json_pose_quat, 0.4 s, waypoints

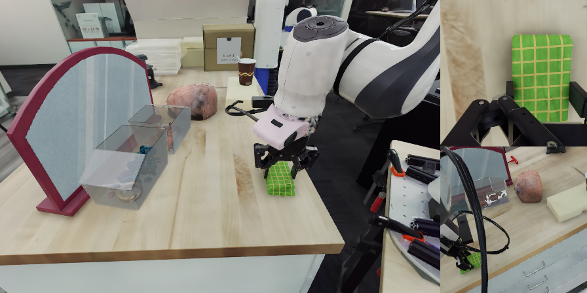R 390 207 25, 11 -18 -98, -86 -51 0, 64. Camera 271 629 393, 48 -67 -56, -82 -57 -1
{"arm": {"position": [0.390, 0.207, 0.025], "rotation": [0.052, 0.865, -0.490, 0.091], "gripper": 0.064}}

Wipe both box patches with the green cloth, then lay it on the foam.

{"arm": {"position": [0.372, 0.236, 0.025], "rotation": [0.054, 0.865, -0.491, 0.089], "gripper": 0.024}}
